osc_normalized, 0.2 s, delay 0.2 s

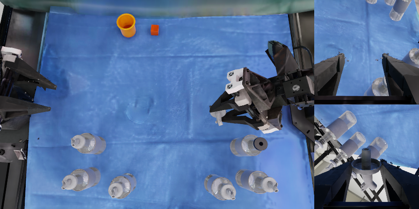R -44 -111 211, -8 71 -70, -43 -66 -62, 31. L -27 235 273, -9 -88 -46, -98 0 19, 42. Camera -142 5 680, 24 4 -97, 1 -100 -4

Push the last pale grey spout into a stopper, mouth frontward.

[-0.024, -0.040, 0.035, 0.127, 0.173, -0.083, 1.00, 0.000, 0.000, 0.000, 0.000, 0.000, 0.000, -0.24]
